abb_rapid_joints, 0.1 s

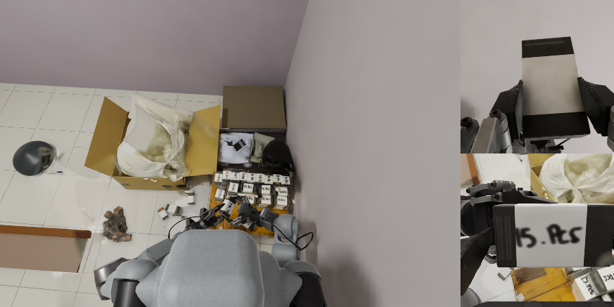R joints -88 91 38 123 -26 -15 -77, 303 -6 352, 37 77 -51, 90 -43 1, 99. L joints 61 -55 32 -73 -119 37 69, 302 -1 349, 46 -77 45, 26 60 76, 45. Camera 47 -34 1469, 43 2 -90, 1 -100 -1
T_ROB_R: MoveAbsJ [-87.6,90.8,37.6,123.4,-26.5,-14.8,-77.3], vmax, fine, tool0;
T_ROB_R: g_MoveTo 99.4;
T_ROB_L: MoveAbsJ [61.0,-55.2,32.2,-72.8,-118.6,36.6,68.7], vmax, fine, tool0;
T_ROB_L: g_MoveTo 44.5;

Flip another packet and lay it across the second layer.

T_ROB_R: g_MoveTo 100.4;
T_ROB_L: MoveAbsJ [60.4,-54.9,33.5,-72.9,-118.9,36.2,68.9], vmax, fine, tool0;
T_ROB_L: g_MoveTo 29.3;
